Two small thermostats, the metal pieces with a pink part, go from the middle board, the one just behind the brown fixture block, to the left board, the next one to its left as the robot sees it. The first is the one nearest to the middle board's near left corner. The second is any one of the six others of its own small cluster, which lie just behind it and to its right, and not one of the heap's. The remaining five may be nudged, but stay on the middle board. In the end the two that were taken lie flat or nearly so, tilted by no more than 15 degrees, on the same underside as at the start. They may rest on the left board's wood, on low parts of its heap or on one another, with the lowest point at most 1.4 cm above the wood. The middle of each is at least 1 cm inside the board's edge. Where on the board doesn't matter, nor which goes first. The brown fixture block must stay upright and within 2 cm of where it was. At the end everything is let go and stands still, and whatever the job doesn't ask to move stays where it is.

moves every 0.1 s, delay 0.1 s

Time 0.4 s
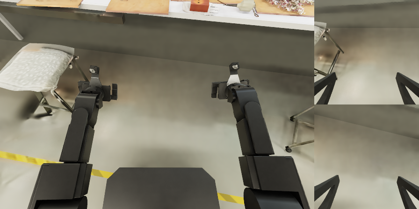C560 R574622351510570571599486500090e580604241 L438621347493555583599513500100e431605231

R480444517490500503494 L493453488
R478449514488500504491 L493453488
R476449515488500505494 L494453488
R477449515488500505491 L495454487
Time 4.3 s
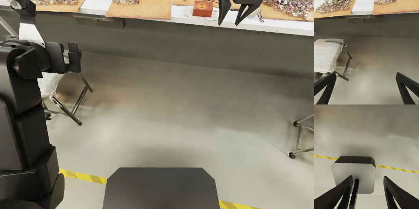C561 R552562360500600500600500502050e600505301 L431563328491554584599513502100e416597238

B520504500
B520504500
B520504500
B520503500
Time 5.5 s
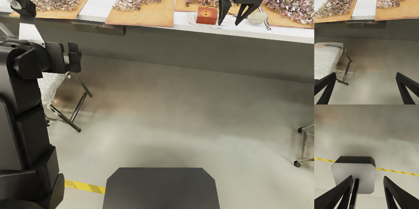C560 R556565358500600500600500499050e602508298 L434566330493554584599513499100e417600241

B519503500
B519504500
B520504500
B520504500
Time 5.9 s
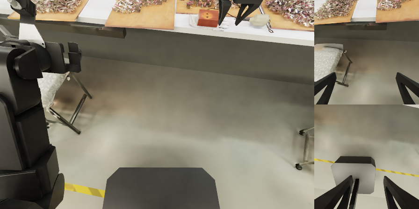C560 R555562362500600500600500501050e602504303 L433563332492554584599513501100e417597243

B520504500
B520503500
B520503500
B520503500
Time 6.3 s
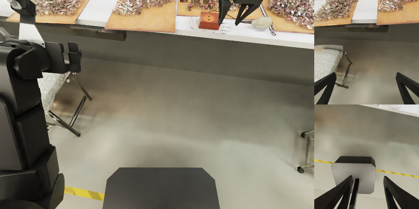C560 R558562359500600500600500501050e605505300 L436563329492554584599513501100e420597240

B520503500
B520504500
B520504500
B520504500
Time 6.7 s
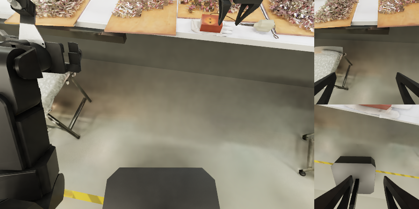C560 R556569363500600500600500501050e603512303 L435571333492554584599513500100e418604243

B520504500
B520503500
B520503500
B520503500
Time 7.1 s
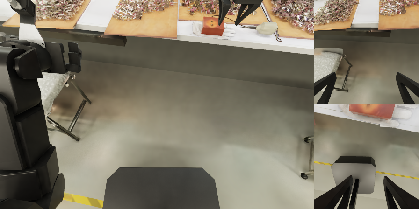C561 R558564360500600500600500500050e604507300 L436566331493554584599513500100e419599241

B520504500
B520504500
B519504500
B519504500
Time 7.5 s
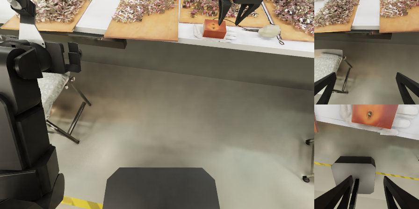C560 R556564363500600500600500500050e602507304 L434566333492554584599513500100e418599244

B519503500
B520503500
B520503500
B520504500
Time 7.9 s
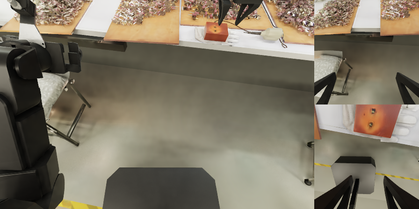C561 R556564362500600500600500501050e603507303 L435565331492554584599513501100e419599241

B520504500
B520504500
B520504500
B520503500
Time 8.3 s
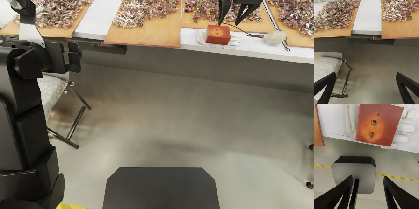C560 R555563362500600500600500500050e601505303 L433564333493554584599513500100e416597243

B520503500
B520503500
B520504500
B520504500
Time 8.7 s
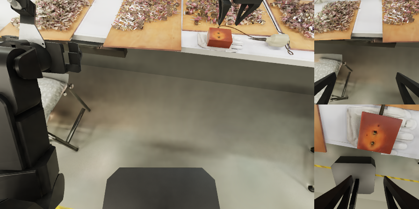C560 R559565360500600500600500500050e606507301 L437566330492554584599513500100e421599241

B520504500
B520504500
B520503500
B520503500
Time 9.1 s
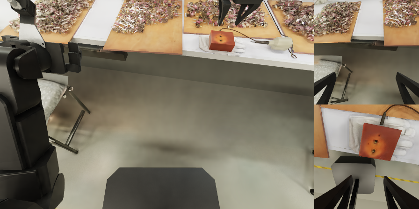C560 R556565358500600500600500500050e602507299 L434566329492554584599513500100e418600239

B520503500
B520504500
B520504500
B520504500
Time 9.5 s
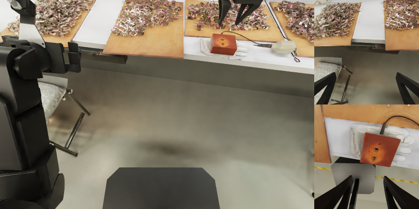C560 R554562364500600500600500501050e601505305 L432564333492554584599513501100e417597243

B520504500
B520503500
B520503500
B520503500
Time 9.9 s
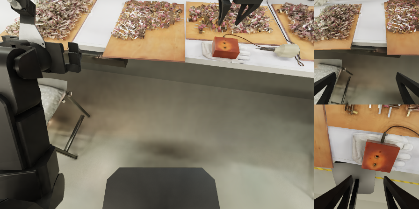C561 R555566361500600500600500500050e601508302 L433567332492554584599513500100e417601242

B520503500
B519504500
B519504500
B519504500
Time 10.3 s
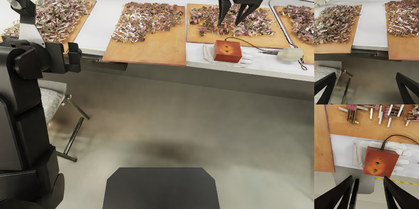C561 R555564361500600500600500499050e602507301 L433566332493554584599513499100e416599243

B520504500
B520503500
B520503500
B520503500
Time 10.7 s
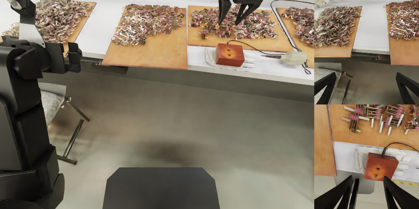C559 R557563363500600500600500500050e603506304 L435565334493554584599513500099e419598244

B520504500
B520504500
B520504500
B520504500
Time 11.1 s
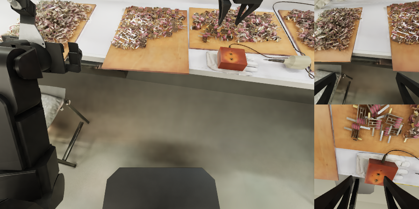C560 R556565361500600500600500501050e603507302 L435566331492554584599513501099e419600241

B520503500
B520503500
B520503500
B520504500
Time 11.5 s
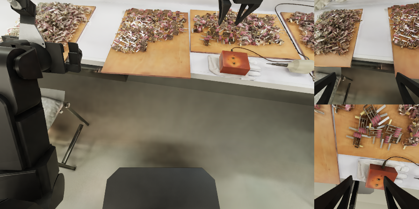C560 R556563359500600500600500500050e603506300 L435565330493554584599513500099e418598240

B520504500
B520504500
B520504500
B520503500
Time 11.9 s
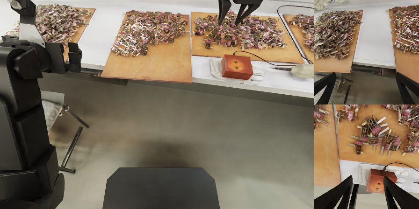C561 R556564360500600500600500500050e602507301 L434566332493554584599513500099e417599242

B520503500
B519503500
B519503500
B519504500
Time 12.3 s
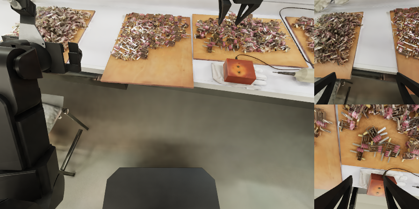C560 R555565362500600500600500502050e603508304 L434566331491554584599513502099e419600241

B520504500
B520504500
B520504500
B520503500
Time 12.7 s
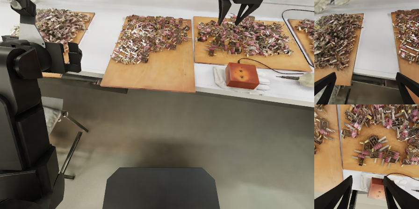C560 R554562363500600500600500500050e601505304 L432564334492554584599513500099e416597244

B520503500
B520503500
B515503500
B510502500
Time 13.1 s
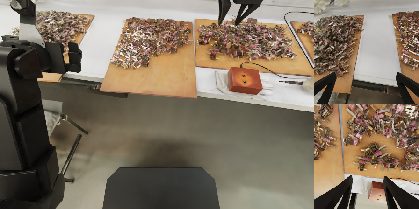C560 R556565361500600500600500500050e603508301 L434567332493554584599513500099e418600241

B505502500
hold
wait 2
R498508492500504500500
R496516484500508500500
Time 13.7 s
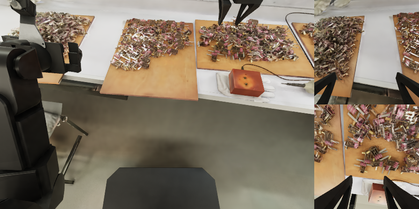C560 R558563357500600500600500497050e604506298 L435565329493554584599513499099e418598239

R492523477500507500500
R491528474498506501500e503506499
R493524477498505501500e502501499
R501515483499504498500
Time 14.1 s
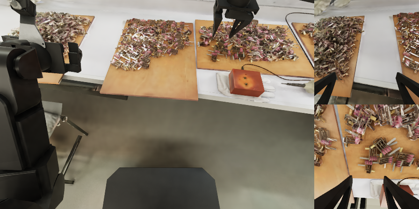C560 R554571351499600500599501484050e603509298 L435565329493554584599513499099e418598239

R500507489
R500509489499502501500
R501510488499504501500e503498498
R500512487498503501500e503498498
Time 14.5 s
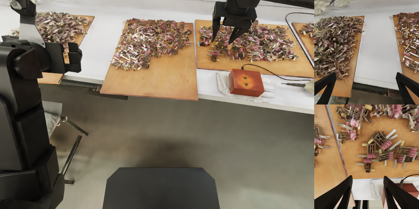C560 R553574348499600501598501479050e603509298 L435565329493554584599513499099e418598239

R503508490
R501504494501501500500
R500506492500502500500
R499507491499502501500
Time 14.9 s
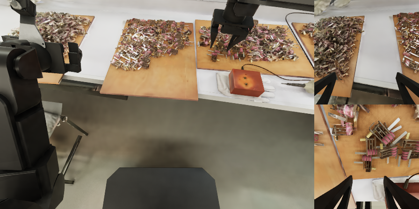C560 R553576345500600501597500475050e603509298 L435565329493554584599513499099e418598239

R499507492
R500506493e503501498
R501504495
R503503496
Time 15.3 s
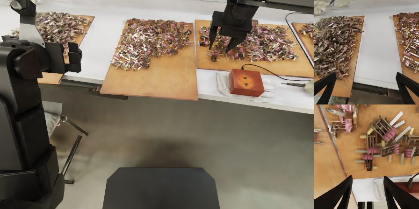C560 R552578344499600500596501474050e603510298 L435565329493554584599513499099e418598239

R503501497
R503501497
R503502497
R502502498
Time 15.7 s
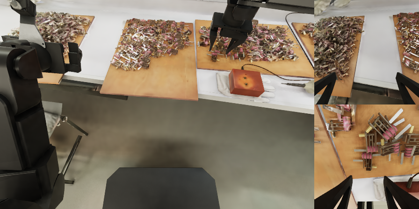C560 R553578343499600500596501474050e604510298 L435565329493554584599513499099e418598239

R500501499
R500501499
hold
R500508499
R501514500
R501514498
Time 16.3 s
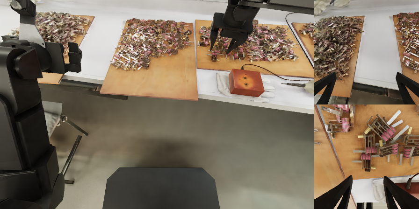C560 R553580343500600501597500474050e604510298 L435565329493554584599513499099e418598239

R501513499
R501510501
R501512500
R500510501
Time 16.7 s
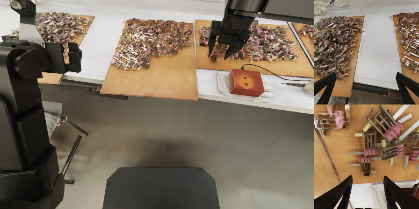C560 R553584342500600499597500475050e604513298 L435565329493554584599513499099e418598239

R500507502
R500506503
R500508503
R501508503
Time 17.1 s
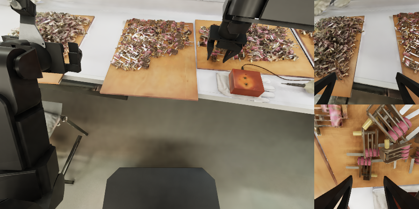C560 R553586342500600499597500476050e604515298 L435565329493554584599513499099e418598239

R500505503
R500501503
R500500503
R500500503
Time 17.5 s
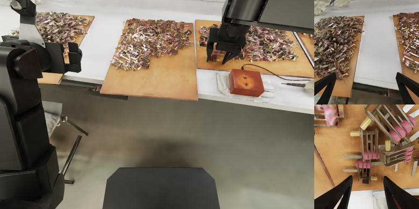C560 R553588342500600499597500475050e604516298 L435565329493554584599513499099e418598239

R499500503
R500501503
hold
hold
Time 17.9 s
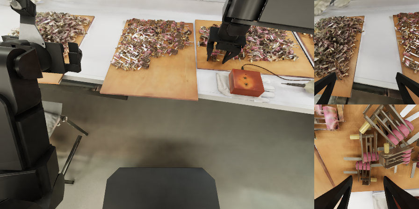C560 R553588342500600499597500474050e604517298 L435565329493554584599513499099e418598239

hold
hold
R500500500500500500495
R500500500500500500495
R500500500500500500490
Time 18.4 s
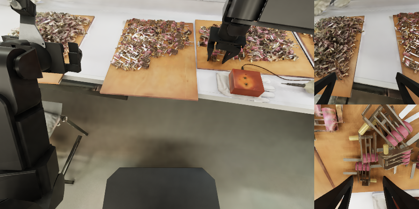C560 R553588343499600499597500474047e604517298 L435565329493554584599513499099e418598239

R500500500500500500490
R500500500500500500490
R500500500500500500490
R500500500500500500490
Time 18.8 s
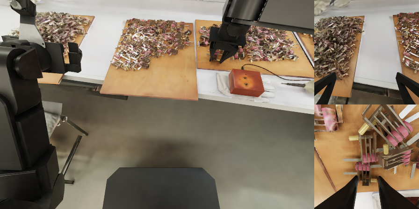C560 R553588343499600499597500474031e604517298 L435565329493554584599513499099e418598239

R500500500500500500490
R500500500500500500495
R500500500500500500495
R500494500500500500495
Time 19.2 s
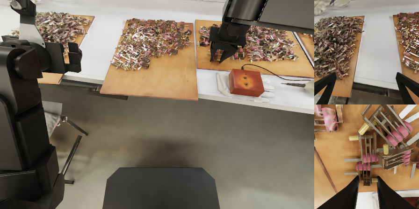C560 R553588343499600499597500474029e604517298 L435565329493554584599513499099e418598239

R500488500500500500505
R499476501
R499466501
R499473503
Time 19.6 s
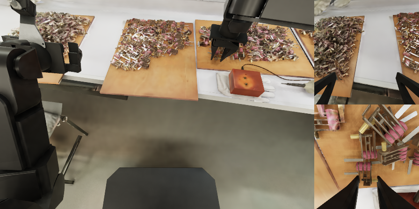C560 R553584343499600499596501473029e604515298 L435565329493554584599513499099e418598239

R499489499
R500499495
R500499495
R500498496
R500499496
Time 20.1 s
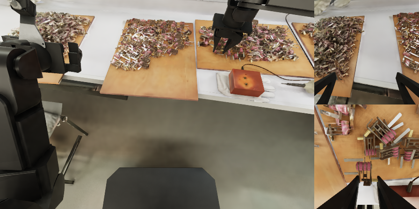C560 R553579344499600501596501474029e604511298 L435565329493554584599513499099e418598239

R500499497
R501498499
R501498500
R501497501
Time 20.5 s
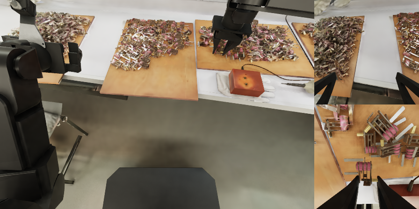C560 R553580343500600500597500474029e604511298 L435565329493554584599513499099e418598239

R500498501
hold
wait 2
R490499494500498500500
R480499489500495500500
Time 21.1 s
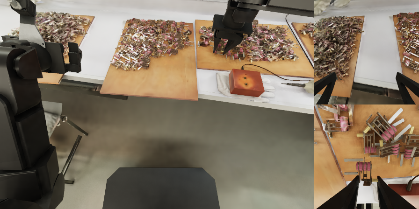C560 R553579343500600500596500474029e604511298 L435565329493554584599513499099e418598239

R468498484500491500500
R461498482500490501500
R460498483501489501500
R462498483501490501500
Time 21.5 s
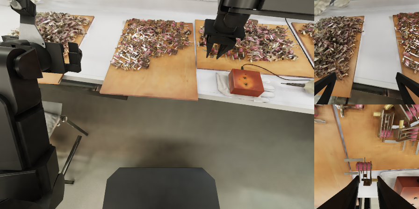C560 R545579337501600499598499481029e601511300 L435565329493554584599513499099e418598239

R462499481500490501500
R461499482500490501500
R461499482500489501500
R461499481500489502500
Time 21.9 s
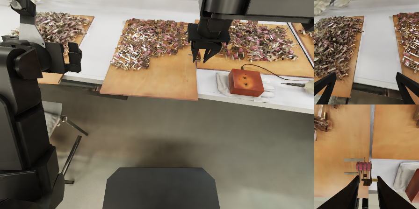C560 R533578331501600500600499493029e593511303 L435565329493554584599513499099e418598239

R464500482500490501500
R467506483499491501500
R472512485499493501500
R477515486499495501500
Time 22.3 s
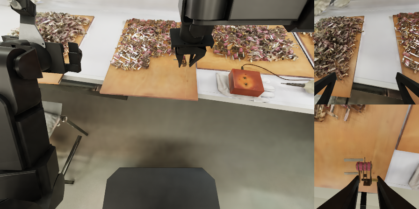C560 R521579326501600501600499504029e585512307 L435565329493554584599513499099e418598239

R481513488499496501500
R485511492499497501500
R490512496
R493513497
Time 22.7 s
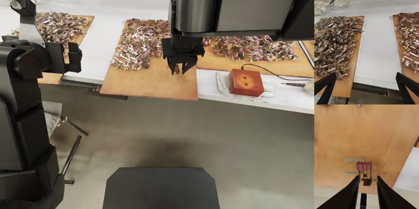C560 R517582323501600500600499507029e582515308 L435565329493554584599513499099e418598239

R494512498
R494511499
R494511499
R494512498
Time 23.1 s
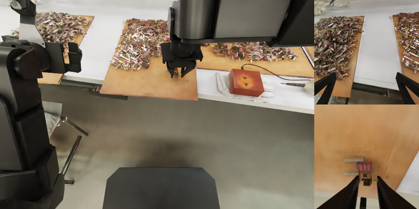C560 R517585323500600500600500508029e582518308 L435565329493554584599513499099e418598239

R494510498e495503501
R494507499e495501501
R496503501
R495501502
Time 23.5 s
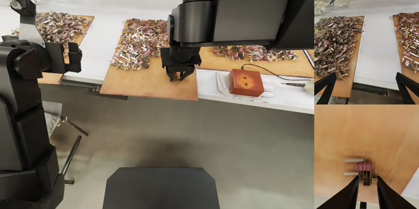C560 R517588322500600499600500508029e582519308 L435565329493554584599513499099e418598239

R495501501
R495501501
R497501501
R499501501
